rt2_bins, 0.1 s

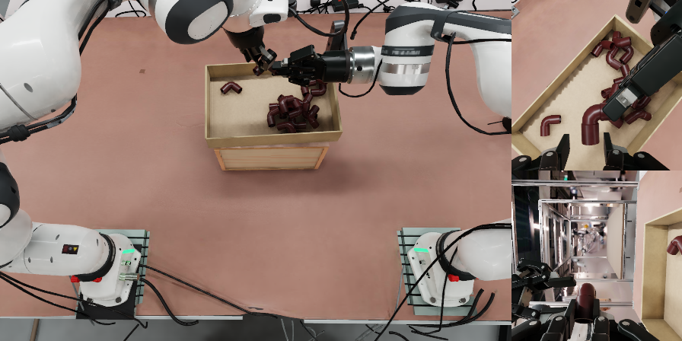R 426 -7 405, 0 100 -2, 0 -2 -100, 22. L 423 44 434, 14 -15 -98, -71 -71 1, 41. Camera -55 34 1047, 32 2 -95, -1 -100 -2

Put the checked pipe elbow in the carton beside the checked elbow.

0 128 128 128 128 128 128 255 128 128 125 128 128 128 137
